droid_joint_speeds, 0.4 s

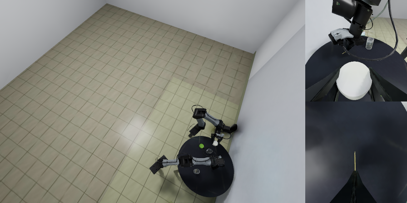R joints 50 136 121 -54 5 -23, 363 103 467, 30 22 -93, 92 -32 23, 0. L joints 27 61 36 -48 73 72, 228 246 576, 51 -81 -29, -84 -54 2, 48. Camera 40 -434 2056, -36 30 -88, 65 76 0

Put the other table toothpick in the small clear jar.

[0.03, -0.24, -0.04, -0.46, 0.32, -0.46, 1.00, 0.00, 0.00, 0.00, 0.00, 0.00, 0.00, 0.62]
